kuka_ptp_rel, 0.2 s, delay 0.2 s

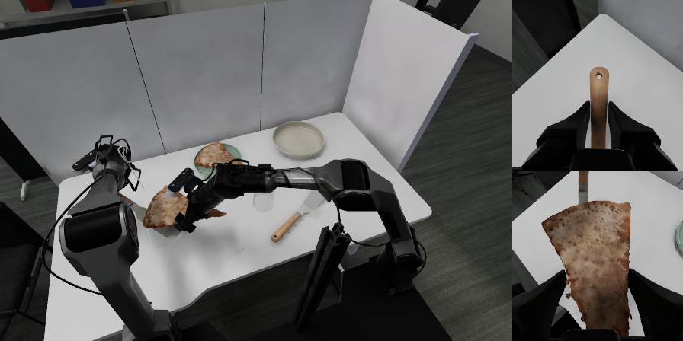R joints 65 124 -108 -8 46 22, 268 185 162, 33 47 -82, 73 -68 -10, 86. L joints 0 100 -76 26 50 -56, 416 380 157, 35 33 -88, 68 -73 0, 23. Camera -201 155 822, 63 -22 -75, -33 -94 0

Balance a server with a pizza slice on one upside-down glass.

R: PTP_REL {A1 0.50, A2 1.07, A3 -1.91, A4 0.24, A5 1.01, A6 -0.41}
R: GRIP(82.9)
L: GRIP(20.1)
